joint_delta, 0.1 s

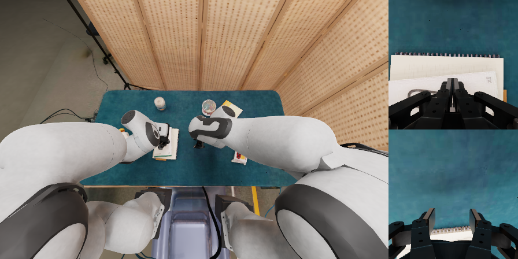R joints -4 15 31 -142 38 149 34, 377 18 82, -20 40 -89, -98 -10 18, 45. L joints -5 -1 -1 -160 -42 155 74, 364 195 85, 0 -29 -96, -100 -7 2, 1. Camera 158 8 846, 37 4 -93, 10 -99 0

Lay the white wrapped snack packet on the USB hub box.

R466443471461491432486501 L452479452481453520462499
